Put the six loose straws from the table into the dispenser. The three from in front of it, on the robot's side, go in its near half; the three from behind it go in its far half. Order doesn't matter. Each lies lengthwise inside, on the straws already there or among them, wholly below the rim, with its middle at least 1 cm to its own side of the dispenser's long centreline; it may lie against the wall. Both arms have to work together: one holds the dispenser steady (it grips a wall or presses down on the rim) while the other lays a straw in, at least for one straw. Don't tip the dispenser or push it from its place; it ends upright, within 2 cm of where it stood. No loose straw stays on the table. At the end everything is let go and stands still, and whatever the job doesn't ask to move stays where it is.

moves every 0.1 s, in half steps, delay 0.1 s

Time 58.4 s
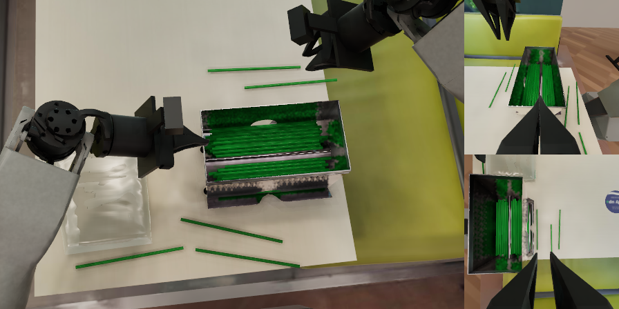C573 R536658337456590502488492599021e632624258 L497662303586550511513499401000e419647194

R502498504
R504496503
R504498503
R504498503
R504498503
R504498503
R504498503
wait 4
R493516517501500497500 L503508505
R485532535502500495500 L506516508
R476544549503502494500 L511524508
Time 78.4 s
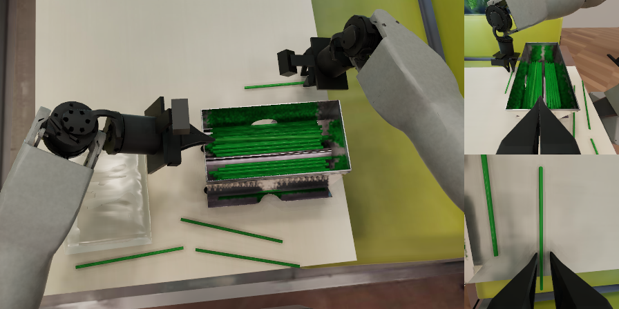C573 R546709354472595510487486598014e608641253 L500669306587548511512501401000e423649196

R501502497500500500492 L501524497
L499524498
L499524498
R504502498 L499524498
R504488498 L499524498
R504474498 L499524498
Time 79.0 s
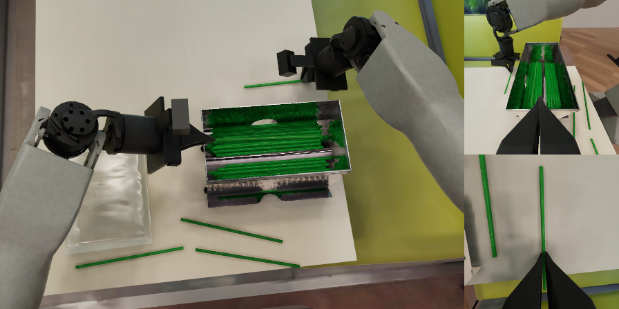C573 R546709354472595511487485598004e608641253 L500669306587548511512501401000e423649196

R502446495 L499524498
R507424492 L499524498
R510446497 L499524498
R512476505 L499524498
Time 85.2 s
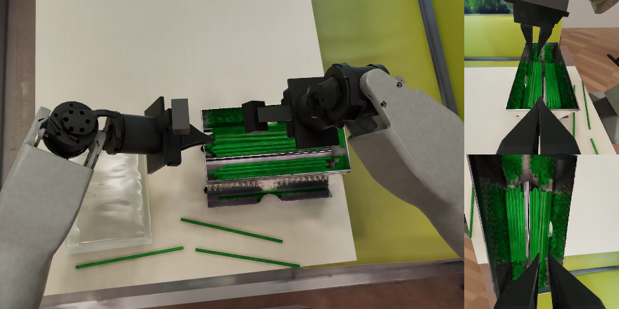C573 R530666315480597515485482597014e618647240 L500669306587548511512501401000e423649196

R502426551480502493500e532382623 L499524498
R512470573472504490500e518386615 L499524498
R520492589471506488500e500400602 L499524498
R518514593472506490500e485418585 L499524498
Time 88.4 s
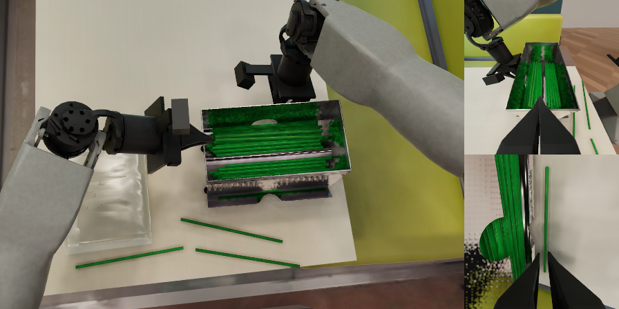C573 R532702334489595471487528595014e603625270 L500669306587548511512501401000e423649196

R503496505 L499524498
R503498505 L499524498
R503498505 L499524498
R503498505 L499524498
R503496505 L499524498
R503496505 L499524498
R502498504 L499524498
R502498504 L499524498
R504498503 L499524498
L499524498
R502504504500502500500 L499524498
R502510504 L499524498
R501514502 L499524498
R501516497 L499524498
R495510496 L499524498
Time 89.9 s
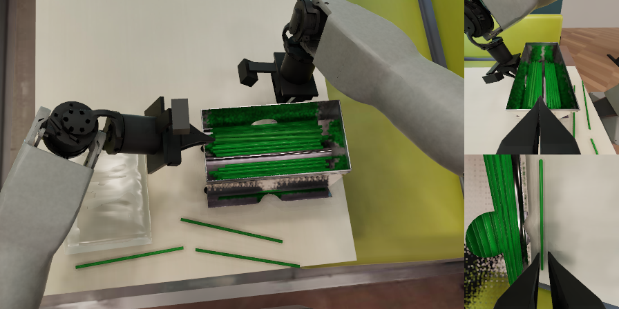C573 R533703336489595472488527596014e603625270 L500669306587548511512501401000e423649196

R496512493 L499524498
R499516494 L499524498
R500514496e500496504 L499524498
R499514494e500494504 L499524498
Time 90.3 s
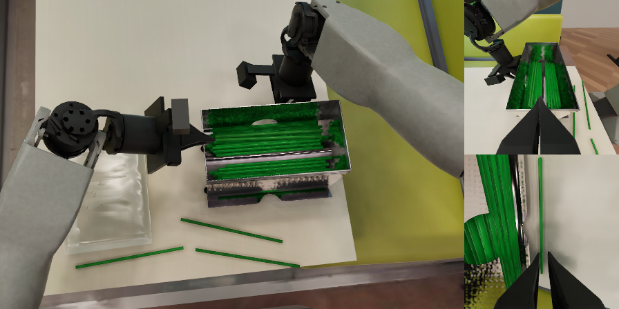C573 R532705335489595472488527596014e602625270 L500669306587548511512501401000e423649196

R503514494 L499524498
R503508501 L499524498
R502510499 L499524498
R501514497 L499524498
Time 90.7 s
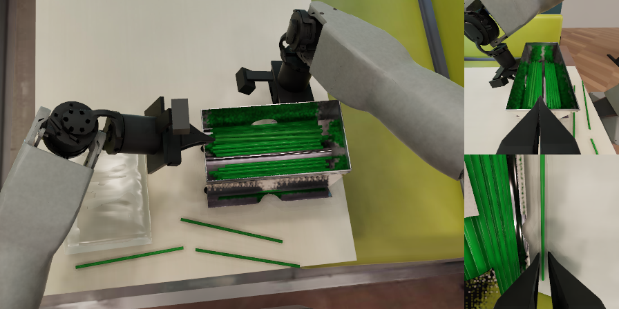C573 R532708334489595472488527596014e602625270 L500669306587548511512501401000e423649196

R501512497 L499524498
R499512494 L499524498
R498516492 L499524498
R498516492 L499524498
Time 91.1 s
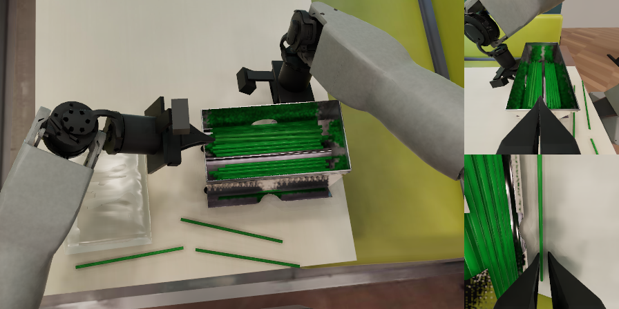C573 R533709334489595472488527596014e602625270 L500669306587548511512501401000e423649196

R500500500 L499524498
L501524497
L499524498
L499524498
R500506500 L499524498
R500508500 L499524498
R500508500500500500486 L499524498
R499506498500500500486 L499524498
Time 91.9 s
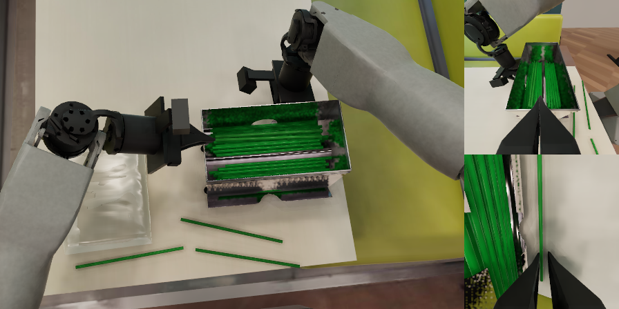C573 R533709335488595472488527596009e601626270 L500669306587548511512501401000e423649196

R499506494 L499524498
R500504496 L499524498
R500504496 L499524498
R500492500 L499524498
R499478507 L499524498
R498452526 L499524498
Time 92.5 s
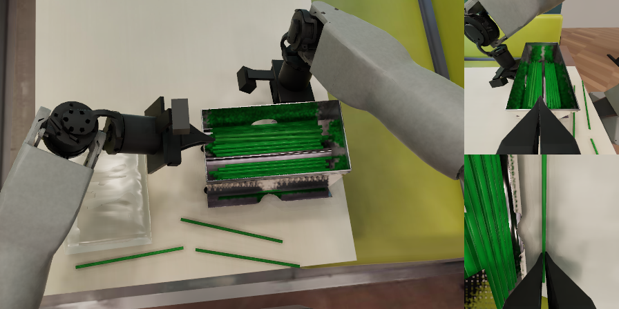C573 R533709335488595472488527596004e601625270 L500669306587548511512501401000e423649196

R496430543 L499524498
R496444539 L499524498
R496470522 L499524498
R497494504 L499524498
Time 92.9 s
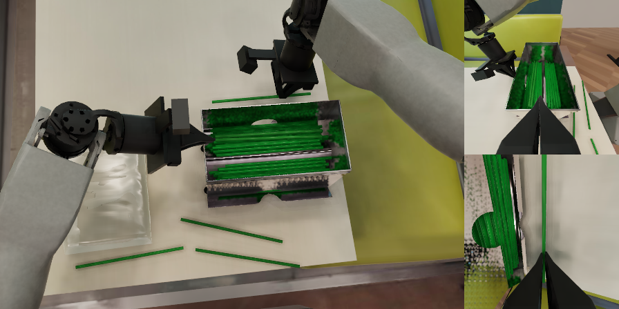C573 R532699341488595473488526596004e600621273 L500669306587548511512501401000e423649196

R502510490 L499524498
R501508493 L499524498
R500504496 L499524498
L499524498
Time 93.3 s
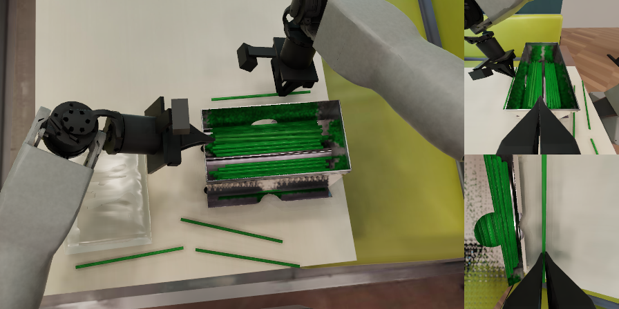C573 R532699341488595473488526596004e601621273 L500669306587548511512501401000e423649196

L499524498
R499482498506500503496 L499524498
R499462498513500507496 L499524498
R502424495523500513496 L499524498
R512396498530502518496 L499524498
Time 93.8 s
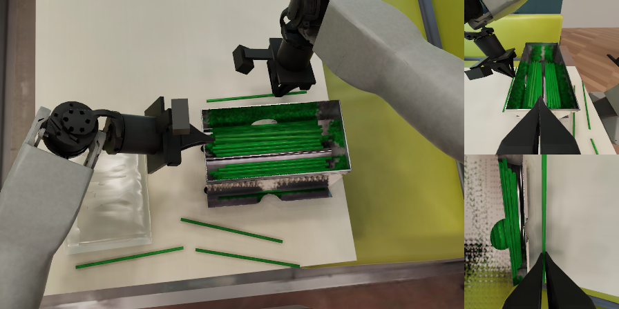C573 R529695339485596478485520597004e606621272 L500669306587548511512501401000e423649196

R518382483533502519496 L499524498
R516382471533502519496 L499524498
R512388450526502515496 L499524498
R511402431517500511496 L499524498
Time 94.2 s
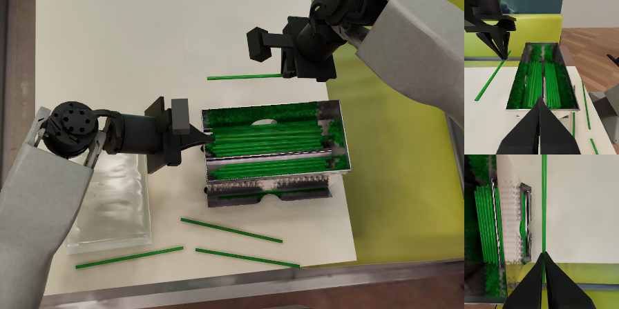C573 R530671337472596501486495599004e625618267 L500669306587548511512501401000e423649196

R509416420517500511496 L499524498
R507420415520500512496 L499524498
R511484431518502499496 L499524498
R511548453516504487496 L499524498
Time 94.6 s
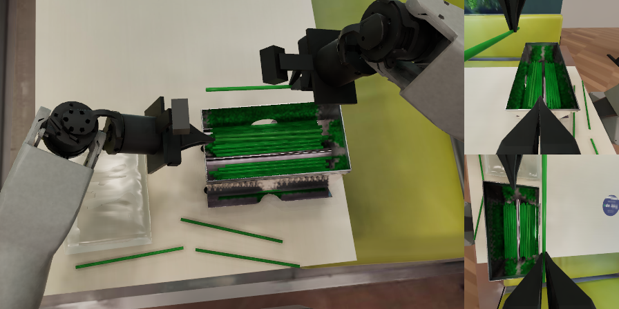C573 R530653322465592515487480597004e639618259 L500669306587548511512501401000e423649196

R508570468512504484496e498536471 L499524498
R498570471505502488496e489540474 L499524498
R492568486504502491496 L499524498
R495568498505502493496 L499524498
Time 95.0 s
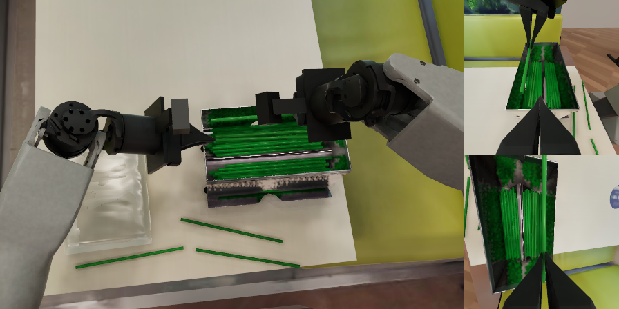C573 R532666317474594523487473595004e640623254 L500669306587548511512501401000e423649196

R501554502505502493496 L499524498
R503548496502502495496 L499524498
R500544496502502495496e484532479 L499524498
R499540498e481536478 L499524498
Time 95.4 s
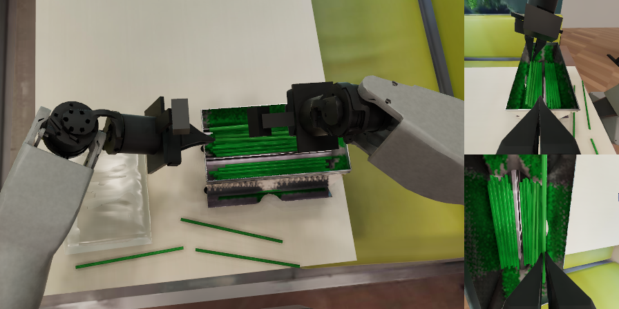C573 R532676318479594528487469594004e638627252 L500669306587548511512501401000e423649196

R495538491 L499524498
R498530492499502498496 L499524498
R501522497 L499524498
R498516501 L499524498
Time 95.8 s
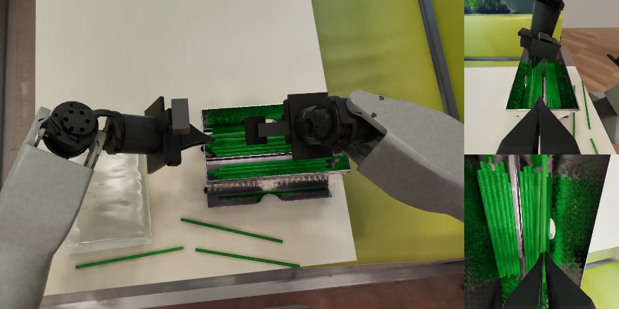C573 R532683316481594528488470595004e635632248 L500669306587548511512501401000e423649196

R498516501e487524484 L499524498
R500516500501500497496e485526481 L499524498
R498522492 L499524498
R495518491 L499524498
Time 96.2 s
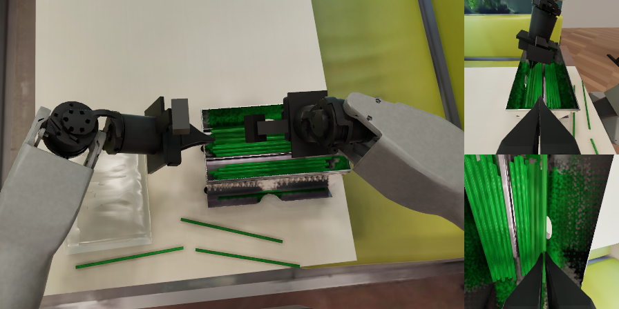C573 R533685318482594531489467594004e634635247 L500669306587548511512501401000e423649196

R498508496500500500518 L499524498
R500502500500500500518e492516486 L499524498
R499500498498500501514e492516486 L499524498
R496504493 L499524498
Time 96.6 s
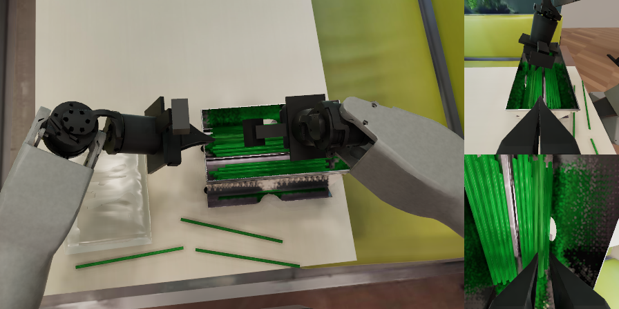C573 R533686318483594530488467594019e633636245 L500669306587548511512501401000e423649196

R498506492 L499524498
L499524498
L499524498
L499524498
L499524498
L499524498
R499470498494498506500 L499484498
R497440499488498511500 L499444498
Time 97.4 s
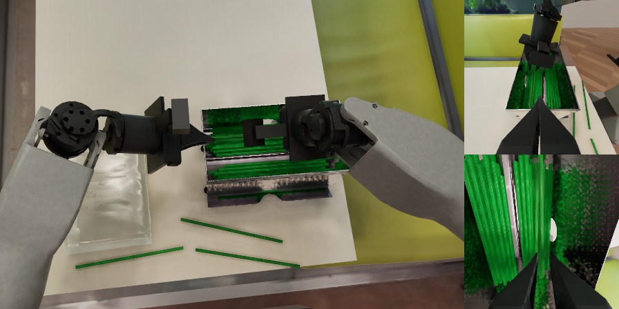C573 R532686317482594528488469594020e632637244 L500669306587549511512501401000e423649196

R510422506490498515529 L499440498500502504522
R527416517494498514529e521488498 L499452498502504504522
R538426511490498512517e523490492 L496466505503500505517
R523460501492500506500 L496482500
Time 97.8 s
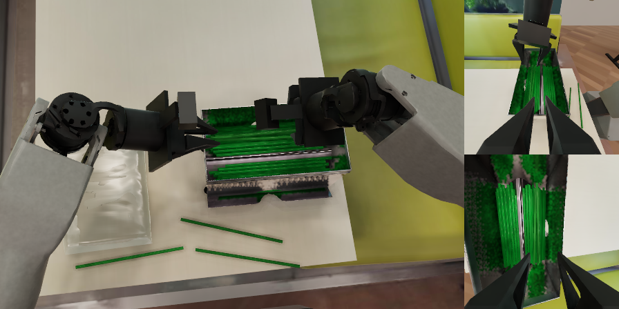C573 R534671318471594520489476597047e635635245 L501661305585552510512500401019e421647197

R536480495493498504500 L503478485502502508500
R554478496494498506500 L513468470502504512500
R572470502495500507500 L516460462504504516500
R566478510 L511472474502502512500
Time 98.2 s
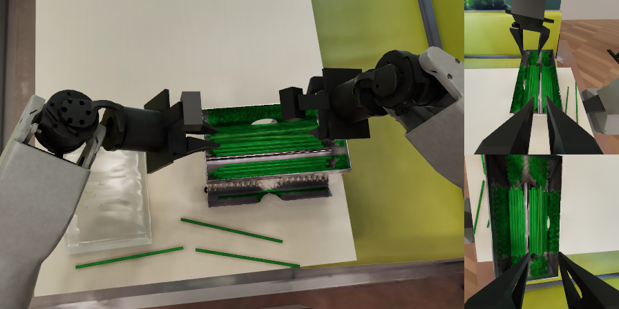C573 R540665317465593514488481597048e640633243 L502656302582557510511502401020e419646197

R558484503496500502500e528494476 L514500463501504515500
R555484498495498503500e527496474 L521522450504506520500
R553486497496498505500 L523532442503506523500
R557486497495500503500 L526530438501506520500
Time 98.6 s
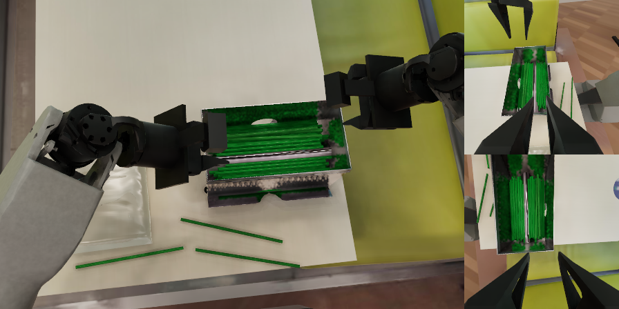C573 R552660318463592512489483598048e647631238 L505656295574567509507506400020e415643196

R560480502497500504500 L524534439503504519500
R560478502497500504500 L523536438503504519500
R543488500 L518526454501504511500
R541490501496500502500 L516528457500502513500
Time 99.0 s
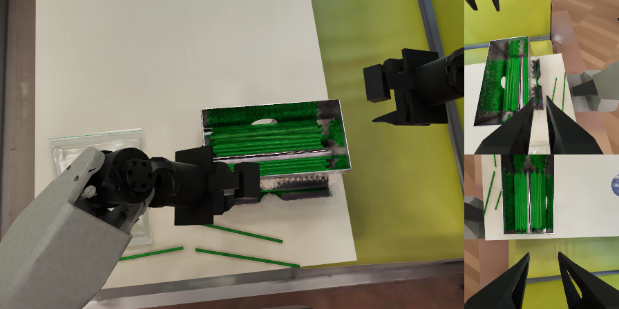C573 R563656319460591510489484598048e654627235 L511663283565576508503509400020e413643192

R546482500 L518534454503502519500
R556480502496500502500 L521544446504504520500
R548486504 L520526457502506512500
R547484502496500502500 L513534466501504515500
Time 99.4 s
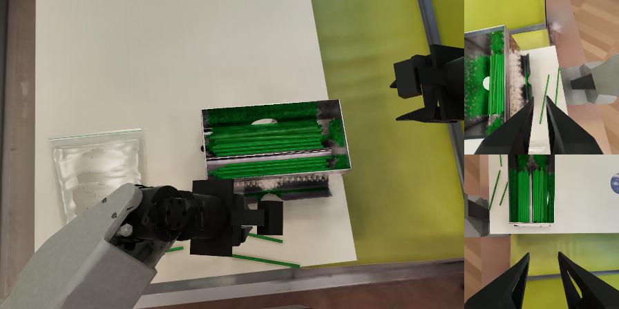C573 R570653319458590508489486598048e658624232 L515670273556583508499510401020e412643189

R553482501496498505500 L512548467503504519500
R562482501496500505500 L515558460504504520500
R548490504 L511534474501502511500
R522498502e517478498 L507534487501502511500
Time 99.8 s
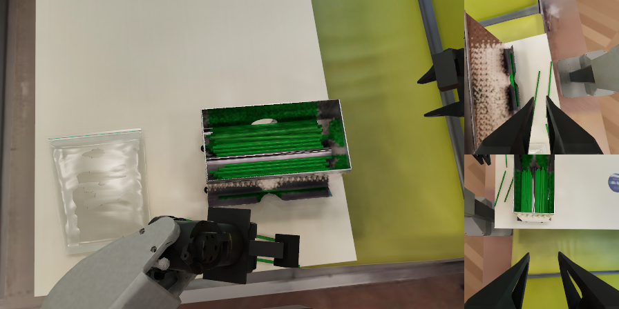C573 R580649319455589506488488599048e663620230 L517681265545589508495511401020e413643188

Re511484503 L505550493503502514500e521518493
L509564486504504516500e526522489
R502494504 L515552481500502509500
R503492505 L511546478497502506500
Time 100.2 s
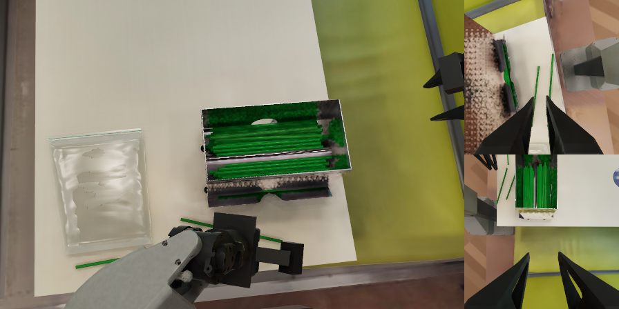C573 R581651318455589503488490599048e665618229 L517690265536593511492515401020e415645188

R502494504 L502540495500502509500
R502496504 L497536504502502508500
R502496504 L502528504501500506500e522516490
R502496504 L503522501501500506500e523518488
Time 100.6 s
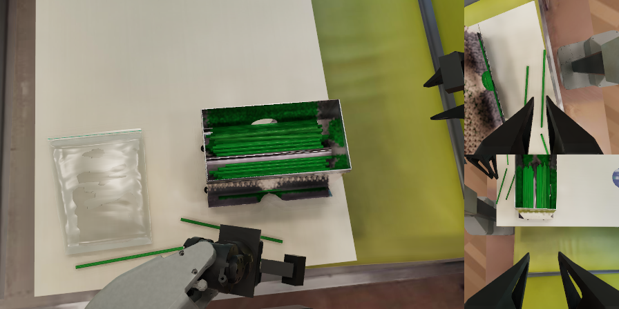C573 R581650318455589504488490599048e665618229 L518698262531595510490514401020e418647187

R502496504 L508520498
R502496504e506486503 L507520492498502501500
R502496504e506486503 L502518495
R505496502 L501516497499502503500
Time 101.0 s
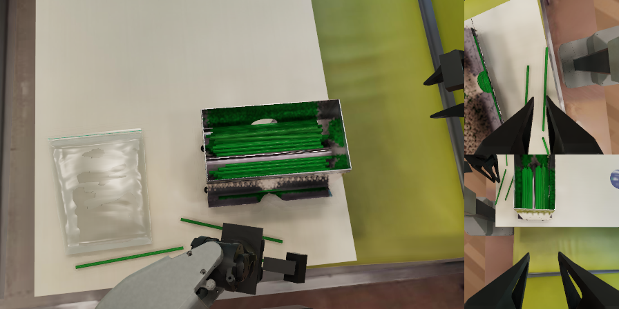C573 R581650319455589504489489599048e665617229 L518701263528595511490514402020e421649186

L501516497500502504500e518514488
L503512496e521516484
L510506493
L506504494
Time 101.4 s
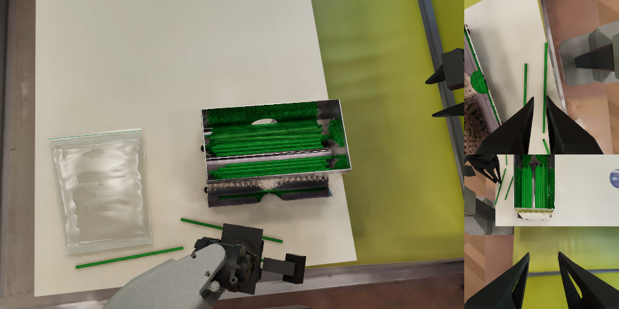C573 R581649319455589505489489599048e666616230 L518704263526596512488515402020e423651184

L503502496
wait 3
L501506497
L501510497500504500500
L499516498
L498516501
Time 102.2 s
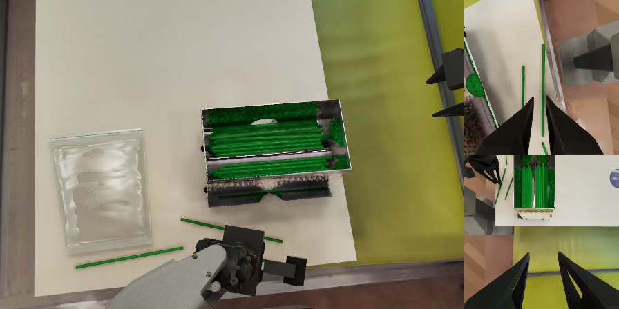C573 R581649319455589505489489599048e666616230 L518705263526596511487515402020e423651183

L500514500e515510485
L503514496e518512483
L506518494
L504516498
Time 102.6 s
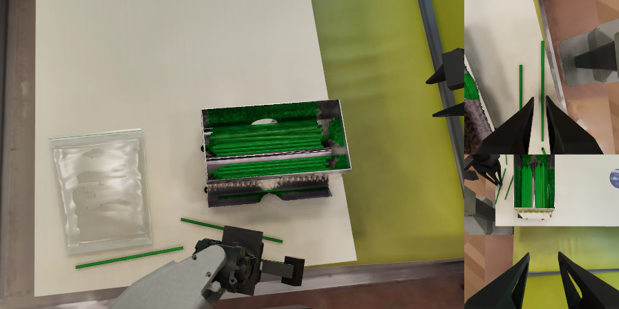C573 R581649319455589505489489599048e666616230 L518708263526596511486515402020e425652182

L500514500
L502514499
L502514499
L502514499
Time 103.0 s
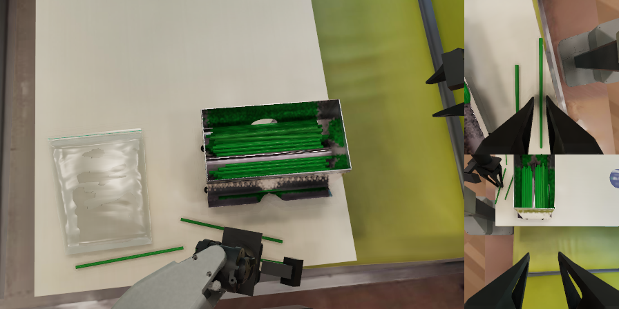C573 R581649319455589505489489599048e666616230 L518710263526596511486514402021e426653181

L500500500
L500500500
hold
hold
L500502500500500500478
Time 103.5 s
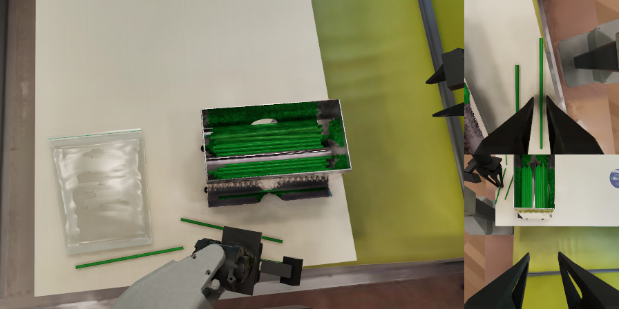C573 R581649319455589505489489599048e666616230 L518710263527596510487514402021e426653181

L500502500500500500478
L500502500500500500491
hold
hold
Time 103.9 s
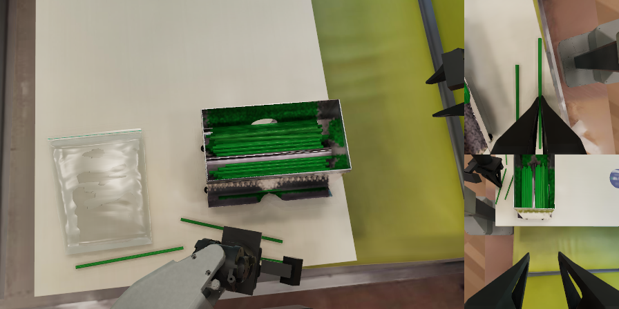C573 R581649319455589505489489599048e666616230 L518710263527596510487514402004e426653181

hold
L499488498
L499472498
L498446508
L499426519
L497448520
